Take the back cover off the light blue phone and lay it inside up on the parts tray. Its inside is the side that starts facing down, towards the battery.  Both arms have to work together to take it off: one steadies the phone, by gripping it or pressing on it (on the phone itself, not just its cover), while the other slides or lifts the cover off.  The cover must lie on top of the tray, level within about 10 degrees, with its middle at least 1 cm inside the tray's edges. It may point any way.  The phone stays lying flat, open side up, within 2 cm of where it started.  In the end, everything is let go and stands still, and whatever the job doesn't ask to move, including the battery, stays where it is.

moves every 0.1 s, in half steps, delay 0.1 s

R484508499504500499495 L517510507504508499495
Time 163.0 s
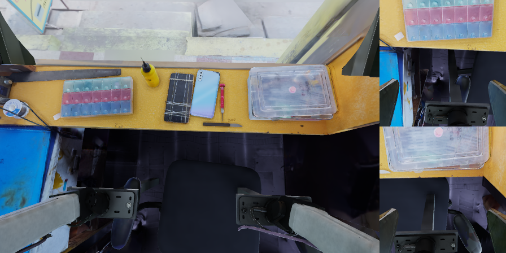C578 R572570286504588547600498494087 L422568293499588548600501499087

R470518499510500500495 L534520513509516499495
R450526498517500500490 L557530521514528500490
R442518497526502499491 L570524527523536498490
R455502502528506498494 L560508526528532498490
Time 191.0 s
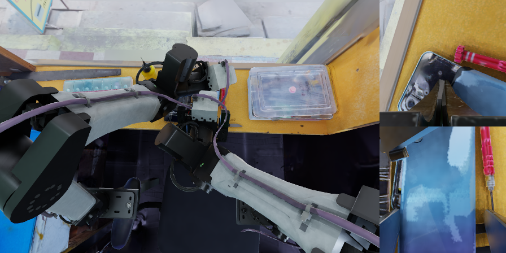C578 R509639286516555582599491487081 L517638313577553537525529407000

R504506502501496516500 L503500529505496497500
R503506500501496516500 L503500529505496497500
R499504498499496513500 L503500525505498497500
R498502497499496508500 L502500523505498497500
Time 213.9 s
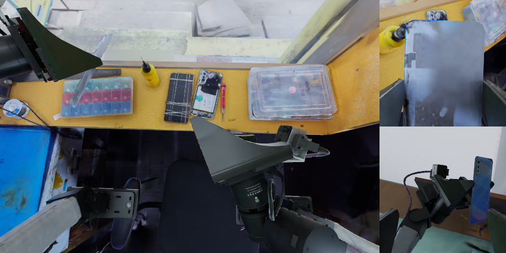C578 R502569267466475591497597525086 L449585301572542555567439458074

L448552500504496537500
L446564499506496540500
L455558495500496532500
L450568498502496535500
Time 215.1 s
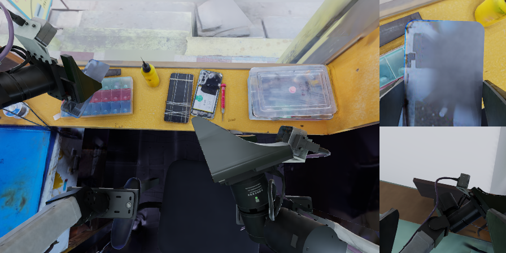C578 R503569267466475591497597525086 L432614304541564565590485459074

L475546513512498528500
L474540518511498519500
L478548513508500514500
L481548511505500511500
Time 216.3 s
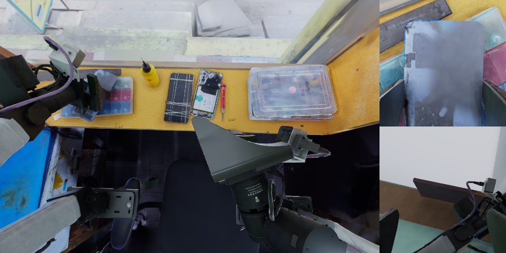C578 R503569267466475591497597525086 L429630306532564570591498459074

L493520497
L493514497
L495510496
L494510495
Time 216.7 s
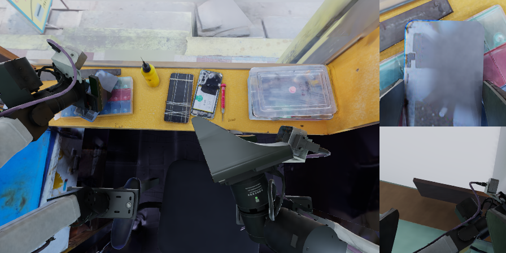C578 R503569267466475591497597525086 L429631307532564570591499459074

L493510493
L493512493
L495510493
L497510492
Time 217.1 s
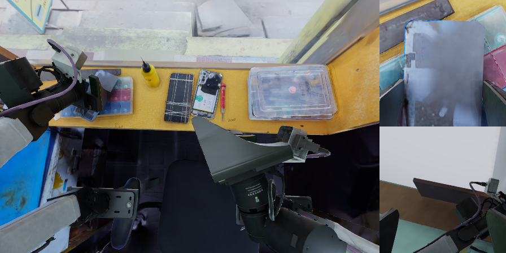C578 R503569267466475591497597525086 L428632307532564570591500459074

L498506494
L498506494
L500504493
L500504493
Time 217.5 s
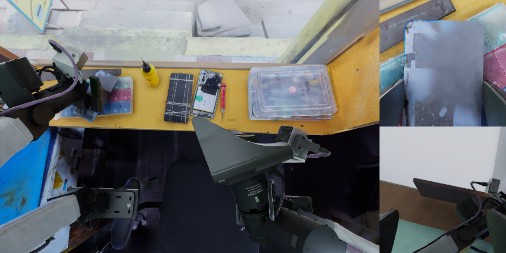C578 R503569267466475591497597525086 L428632307531565570591501458074

L501504494
L499502496
hold
hold
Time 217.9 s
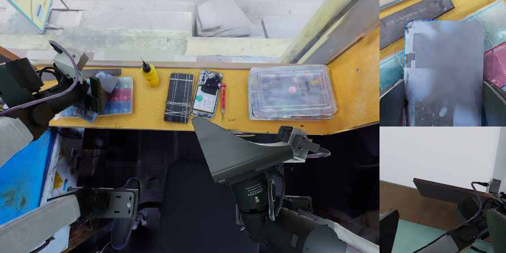C578 R503569267466475591497597525086 L428633306531565569591500459074

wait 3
L500502500
L501506502
L501504502502500499514
L500502503503500500513
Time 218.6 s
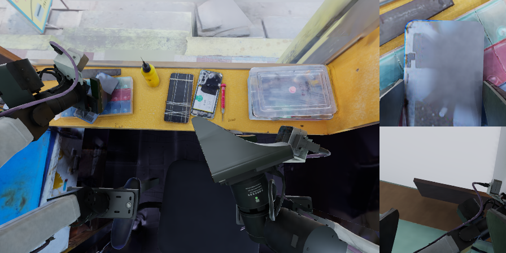C578 R503569267466475591497597525086 L428634305532566568591499459077

L499496506503500500510
L499494508
L499486508
L499480508
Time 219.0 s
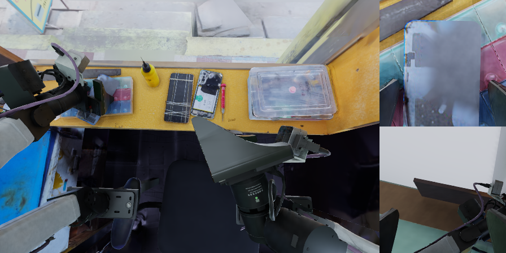C578 R503569267466475591497597525086 L428634305532566568591499459086

L494450499
L489420491
L480386472506500501500
L477366460508502501500
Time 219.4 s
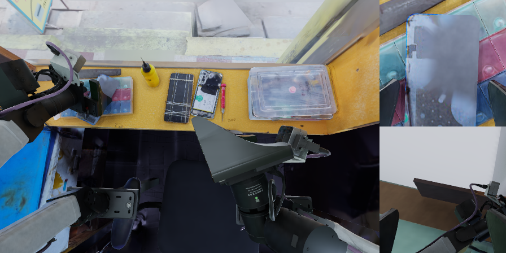C578 R503569267466475591497597525086 L427629303530567568592498460086

L486392452504506499500
L500428451499510496500
L514466464495512493500
L519480479497512492500
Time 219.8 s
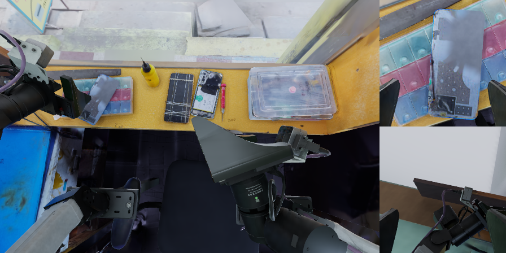C578 R503569267466475591497597525086 L421615296527567569593501463086

L518476495504510495500
L513468505508508497500
L511466509510506498500
L510466510510506498500
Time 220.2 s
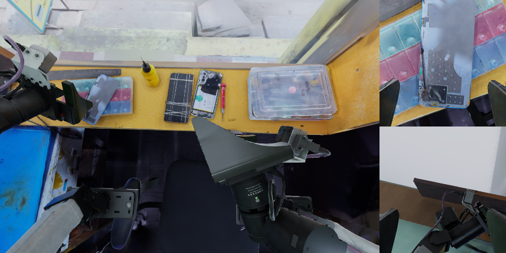C578 R503569267466475591497597525086 L422616294529569567592499461086

L507470510510506498500
L506480508506504498500
L504492502
hold
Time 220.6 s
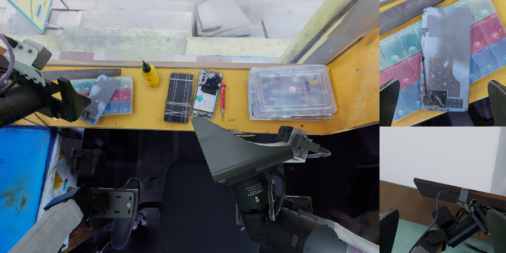C578 R503569267466475591497597525086 L423612296531565569591500459086

hold
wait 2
R501510502499500491500
R502522503496500481500
R505540504491500467500
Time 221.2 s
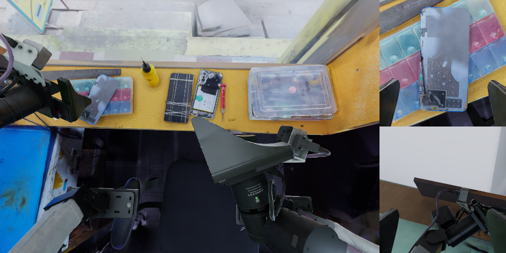C578 R503569266465475590497597525086 L423612296532565569591499459086

R507558507488502455500
R507570510485504444500
R507574510486502439500
R511566509486502439500
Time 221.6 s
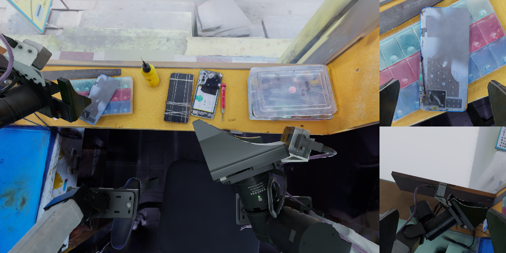C578 R504578267462487592516597520086 L423612296532565569591499459086

R516560509486502439500
R517560507486502439494
R519558506488502440494
R523558506488502440489
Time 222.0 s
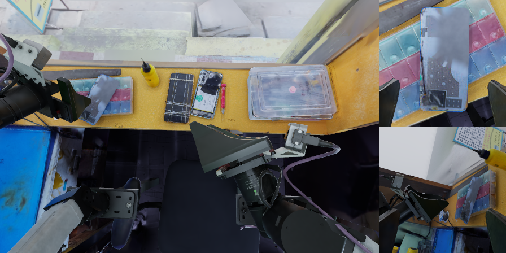C578 R506587268461504592541590514082 L423612296532565569591499459086

R526556506488504440491
R529554507488504440489
R529556507489504439494
R530556508489504439491
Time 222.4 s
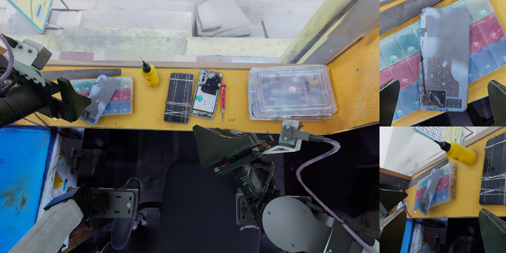C578 R509597268464520591563577508069 L423612296532565569591499459086

R533552509490504441494
R533548509490504441491
R533544509491504442494
R533542509491504442491
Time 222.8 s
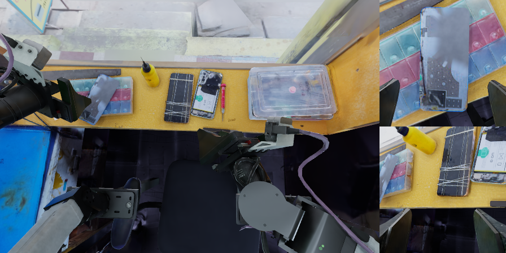C578 R511607268470535589582558505058 L423612296532565569591499459086

R535542512491506442494
R536538514494508443491
R538536515494510443494
R540534516497510443493
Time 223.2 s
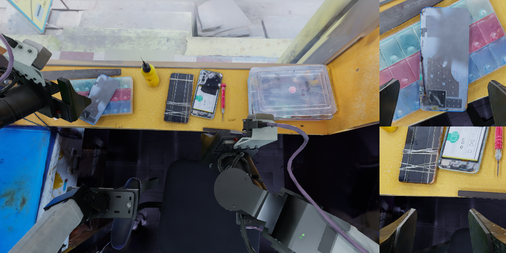C578 R513616268478547585593538503049 L423612296532565569591499459086

R538530515499510442500
R536530516502510447500
R533524516505510455500
R529516517505508462500
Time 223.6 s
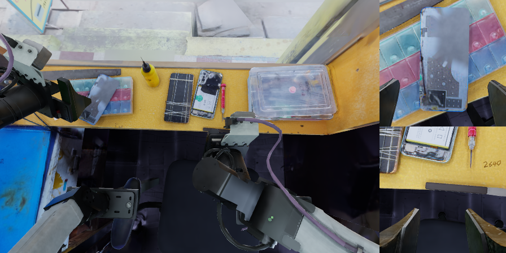C578 R517628268493558581599511500044 L423612296532565569591499459086

R521502517508508473500
R517496517511506480500
R515492519512506486500
R513494518515506490500
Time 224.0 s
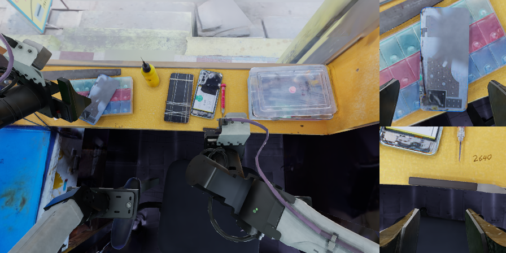C578 R518631268498560580600503500044 L423612296532565569591499459086

R516502516512506489500
R520508515511508488500
R522512511510508486500
R521508512511508488500
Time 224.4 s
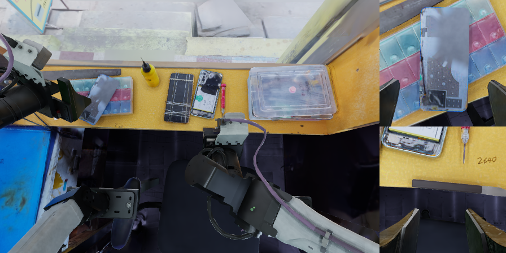C578 R517633269497559581600504501044 L423612296532565569591499459086

R524504513511508488500
R521496512512506489500
R521494512511506488500
R522494511511506488500
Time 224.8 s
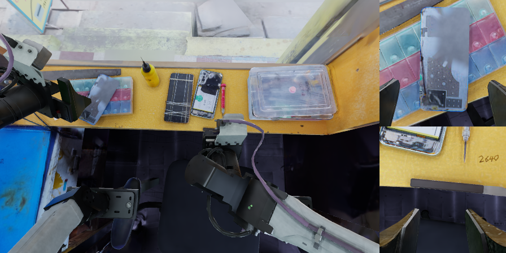C578 R517634269497559581600505501044 L423612296531566569591499459086

R522492511510508486500
R521494509508506487500
R517496507508506490500
R512494504505504494500
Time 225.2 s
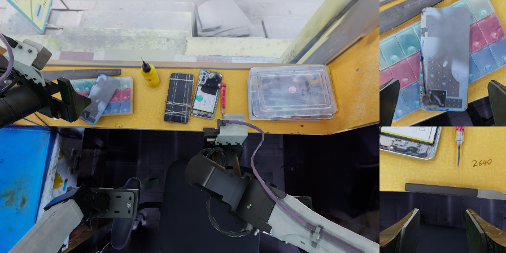C578 R518634270500557582600501499044 L423612296531566569591499459086

R508498501
R504500499
hold
R502502499
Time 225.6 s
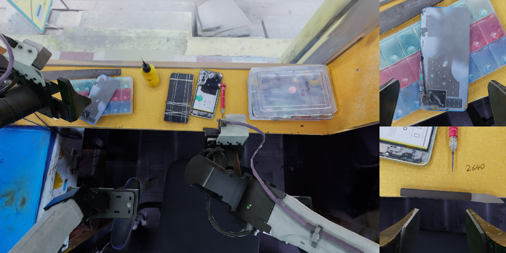C578 R519633271503554584600499497044 L423612296531566569591499459086

R500502497
R500504497
R500504497
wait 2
R500506500498496501500
R500512500
R498518501500492503500
R491518504501488509500
R485512506502488510500
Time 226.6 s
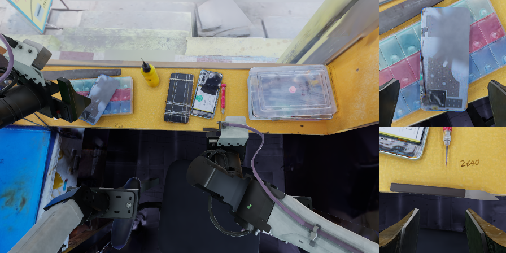C578 R522637270503555583600495500044 L423612296531566569591499459086

R480508509502488513500
R474502511503488515500
R475504513503490515500
R476506512503492515500
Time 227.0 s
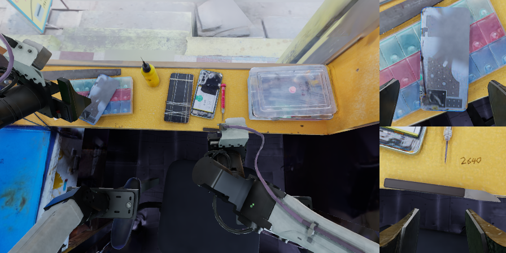C578 R522639270500555584600495503044 L423612296531566569591499459086

R476506512502494513500
R478500511502494513500
R480496509502496513500
R481494508502496513500
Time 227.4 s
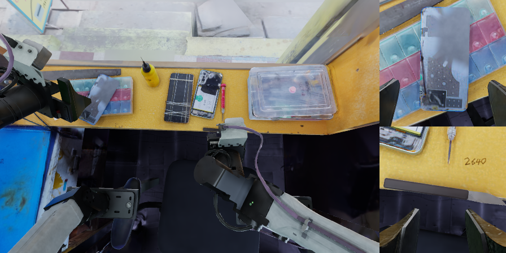C578 R522640271498554584600496505044 L423612296531566569591499459086

R482494505501496512500
R483496504500496510500
R483496504500496510500
R486496505500498510500
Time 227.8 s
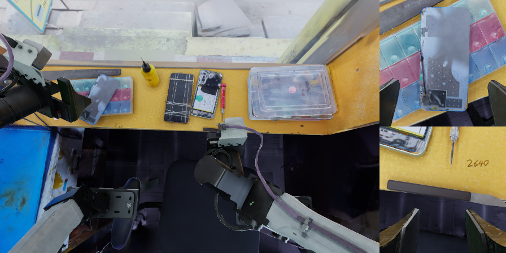C578 R521640271496554584600498506044 L423612296531566569591499459086

R490496502500498507500
R494498502
R496498501
hold
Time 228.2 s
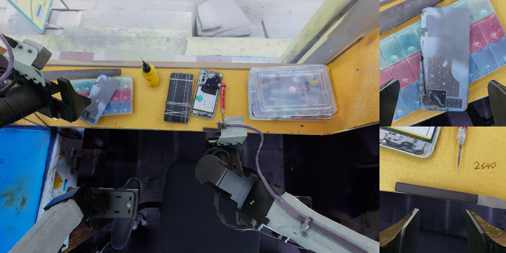C578 R519640271494554584600501507044 L423612296531566569591499459086

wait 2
R502498506500502500500
R501498512499504498500
R501496516499506498500
R495494518499506498500
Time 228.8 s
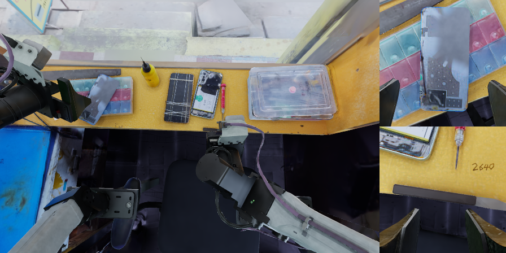C578 R521641272496555584600500505044 L423612296531566569591499459086

R491490521500506500500
R486486525501506502500
R486484525501506502500
R486484525501506502500
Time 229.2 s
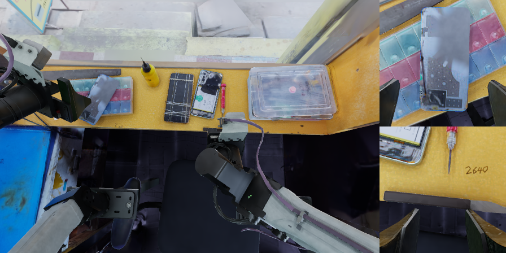C578 R521641274500556583600499501044 L423612296531566569591499459086

R486486525501506502500
R487488526501506502500
R488490525500506500500
R487488526501506502500
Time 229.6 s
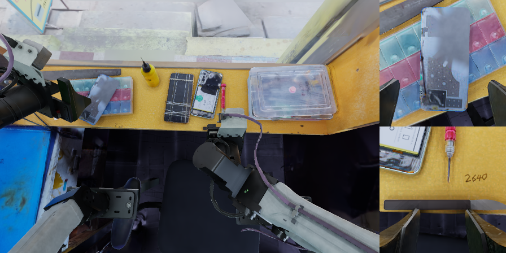C578 R521641275502556583600497499044 L423612296531566569591499459086

R500500500500500500500
R500500500500500500500
R500498500
hold
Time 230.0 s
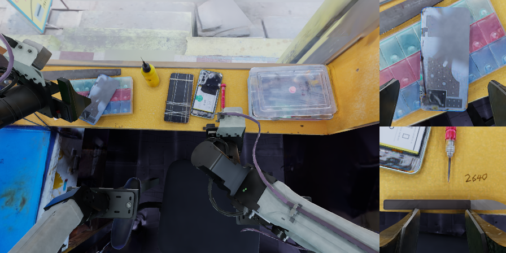C578 R521641275503557582600496500044 L423612296531566569591499459086

hold
R500494500502500503500
R497490500503500505500
R497488500506500508500
R496484501507500510500
R496488501506500508500
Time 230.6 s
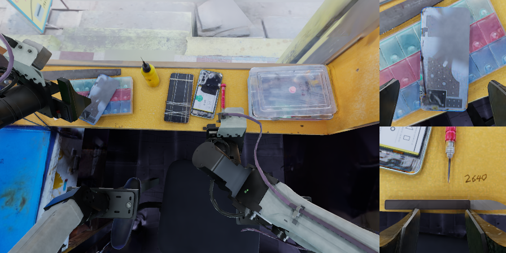C578 R521640275501556583600498500044 L423612296531566569591499459086

R496490501503500505500
R496494501
R497496500
R497496500
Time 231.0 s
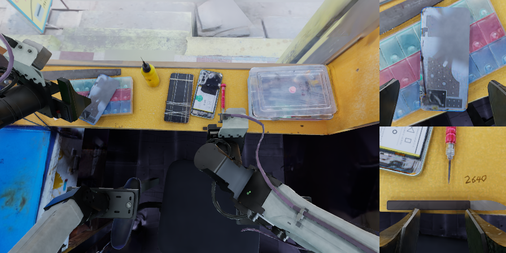C578 R521639276500555584600500500044 L423612296531566569591499459086

R497496500
R497496500
R497496500
hold
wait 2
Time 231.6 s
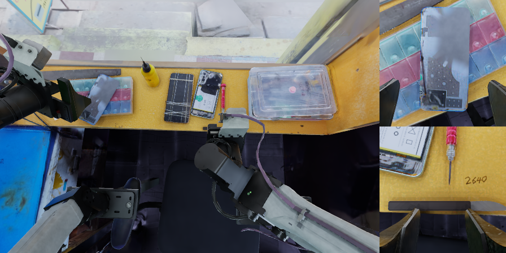C578 R521639276500554584600500500044 L423612296531566569591499459086

R500500503
R499500506500504500500
R500500510
R499502513499506498500
R497502517498506497500
R497500520498508497500
R494494523500508500500
R493492522500506500500
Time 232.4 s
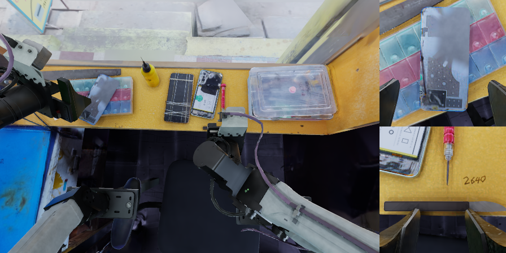C578 R521640277502556583600499498044 L423612296531566569591499459086

R495496518
R493496515
R494496512
R494494512
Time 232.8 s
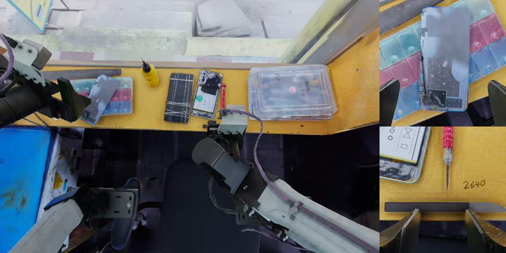C578 R521640277504556583600499497044 L423612296531566569591499459086

R494494512
R494494512
R494496509
R499498506
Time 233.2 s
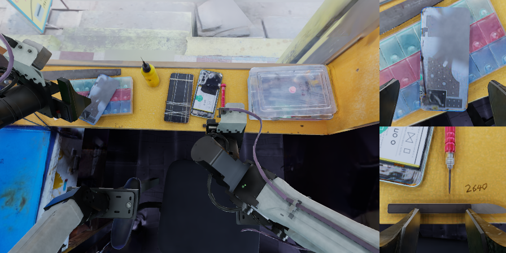C578 R521639278504555583600499496044 L423612296531566569591499459086

hold
hold
hold
hold
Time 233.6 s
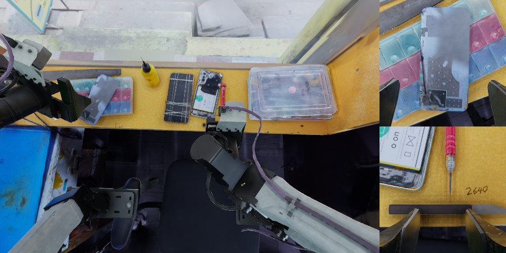C578 R521639279504555583600499496044 L423612296531566569591499459086

R499490498504500502500
R499480496507500507500
R498454490507500507517
R497428482506500505517
R497408475504500502537
R500400468502502499527
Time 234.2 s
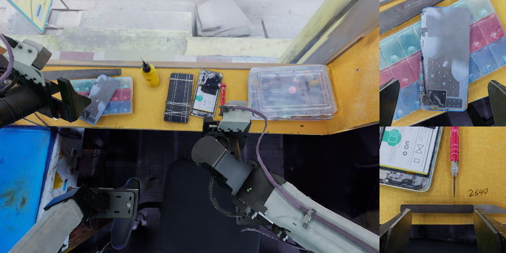C578 R518629278499552585600506497070 L423612296531566569591499459086

R512422462497504492516
R523448460495506489500
R530480467495506486500
R530496477496506488500
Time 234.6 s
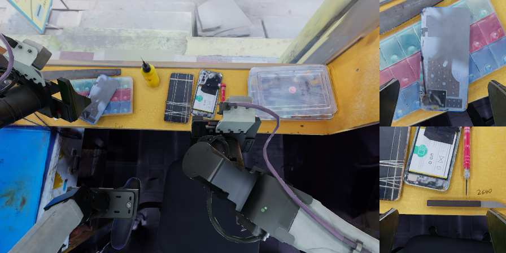C578 R516617274499553585600506498086 L423612296531566569591499459086

R525500487500506493500
R518494495502506496500
R512490496
R510490498
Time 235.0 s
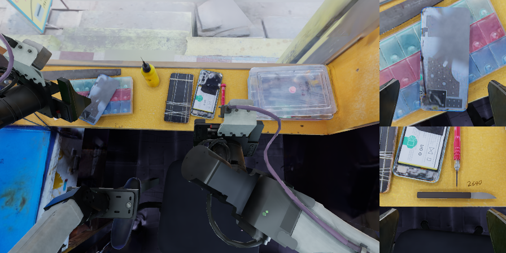C578 R518619273502555584600503496086 L423612296531566569591499459086

R508490497
R504492499
R503496500
hold
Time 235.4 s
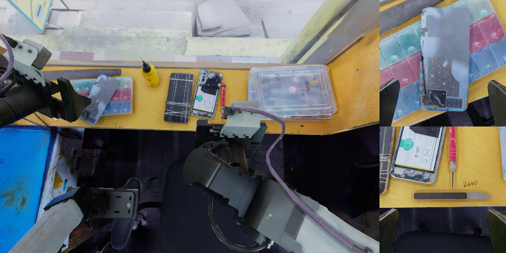C578 R519617273503553585600503495086 L423612296531566569591499459086

hold
hold
hold
hold
